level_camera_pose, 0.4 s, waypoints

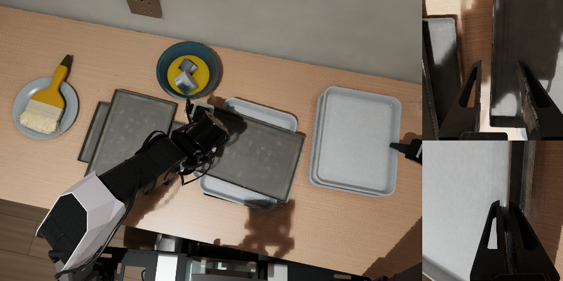R 471 799 158, -44 79 42, 82 55 -17, 5. L -29 765 167, 12 91 40, 95 0 -30, 31. Camera 865, 0 98 21, 100 0 0
R618700290456579542582555483005 L493691292512591540595500470031

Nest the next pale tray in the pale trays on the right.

R618704289463583541587547483000 L493698296514591540594500467026
